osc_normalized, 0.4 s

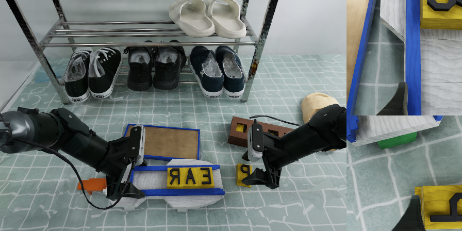R 281 -156 35, 12 48 -87, 97 -24 0, 65. L 246 113 58, 0 -55 -83, -100 -1 0, 74. Camera 2 35 527, 69 0 -72, -1 -100 0

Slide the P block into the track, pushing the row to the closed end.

[-0.003, -0.002, -0.014, 0.000, 0.000, 0.000, -0.38, 0.000, 0.000, 0.000, 0.000, 0.000, 0.000, -0.06]
